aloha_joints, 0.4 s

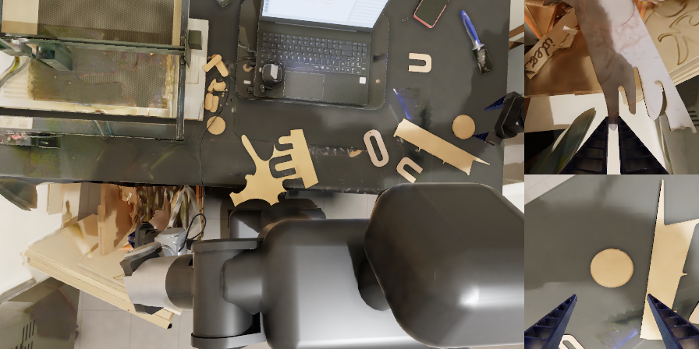R joints -30 -78 32 -59 -92 72 9, 322 -557 83, 0 0 -100, -90 45 0, 91. L joints 6 41 -68 -53 -15 51 97, -57 568 -182, -2 65 -76, -100 3 6, 14. Camera 159 202 992, 1 -9 -100, 0 -100 9
[0.101, 0.723, -1.190, -0.918, -0.264, 0.890, 1.690, 0.13, -0.532, -1.366, 0.558, -1.023, -1.597, 1.260, 0.159, 0.88]

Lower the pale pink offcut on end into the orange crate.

[0.073, 0.731, -1.217, -0.871, -0.253, 0.855, 1.721, 0.00, -0.532, -1.366, 0.558, -1.023, -1.597, 1.260, 0.159, 0.89]
